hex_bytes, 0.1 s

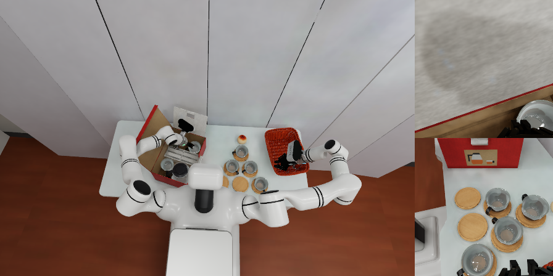R 367 1161 445, -49 86 13, 25 0 97, 17. L -96 1306 629, 24 91 32, 79 0 -61, 6. Camera 1355, 1 89 46, 100 -1 0

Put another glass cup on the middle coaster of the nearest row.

800800800800800800B6F82A7FF784800800800FFF
